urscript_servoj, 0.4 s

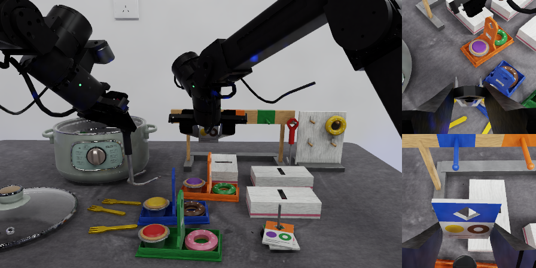R joints 41 124 99 -26 30 32, 476 -13 125, 74 -3 -67, -5 -100 -1, 48. L joints -21 70 53 -26 15 14, 312 142 185, 57 -48 -67, -66 -76 -1, 30. Camera -224 -15 309, 97 3 -25, 3 -100 0
servoj([0.7102, 2.1669, 1.7274, -0.4461, 0.5280, 0.5651]) # right
rq_move(117) # right
servoj([-0.3623, 1.2211, 0.9179, -0.4595, 0.2592, 0.2501]) # left
rq_move(168) # left

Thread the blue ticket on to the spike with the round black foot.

servoj([0.7091, 2.0407, 1.7503, -0.8365, 0.4066, 0.7252]) # right
rq_move(242) # right
servoj([-0.4404, 1.4234, 0.9765, -0.2069, -0.0147, -0.0179]) # left
rq_move(255) # left
